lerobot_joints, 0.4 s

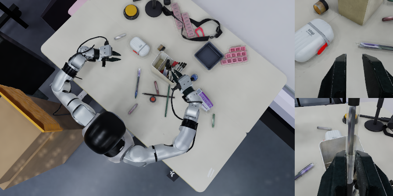R joints -81 -52 69 32 76 4 49, 394 -32 207, 29 93 -24, 95 -30 3, 8. L joints -9 71 9 -1 -43 27 -57, 299 226 133, 55 -66 -51, -77 -64 1, 16. Camera 138 -98 1328, 8 8 -99, 63 -77 -1
{"right_j1.pos": -80.7, "right_j2.pos": -52.2, "right_j3.pos": 69.2, "right_j4.pos": 31.5, "right_j5.pos": 76.0, "right_j6.pos": 3.8, "right_j7.pos": 49.3, "right_grip.pos": 10, "left_j1.pos": -8.9, "left_j2.pos": 70.7, "left_j3.pos": 9.4, "left_j4.pos": -1.2, "left_j5.pos": -43.0, "left_j6.pos": 26.8, "left_j7.pos": -57.4, "left_grip.pos": 20}

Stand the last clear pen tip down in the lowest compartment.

{"right_j1.pos": -70.9, "right_j2.pos": -55.8, "right_j3.pos": 66.0, "right_j4.pos": 19.9, "right_j5.pos": 82.3, "right_j6.pos": 0.2, "right_j7.pos": 31.3, "right_grip.pos": 0, "left_j1.pos": -8.9, "left_j2.pos": 70.7, "left_j3.pos": 9.4, "left_j4.pos": -1.2, "left_j5.pos": -43.0, "left_j6.pos": 26.8, "left_j7.pos": -57.4, "left_grip.pos": 19}
